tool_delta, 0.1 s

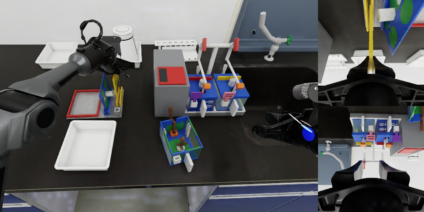R 280 328 258, -6 55 83, -100 1 -7, 30. L -161 466 586, -4 78 62, -100 -1 -5, 5. Camera 604, 2 75 66, 100 -3 0

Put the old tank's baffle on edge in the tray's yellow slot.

R500500500500500500499 L515499516501503498495
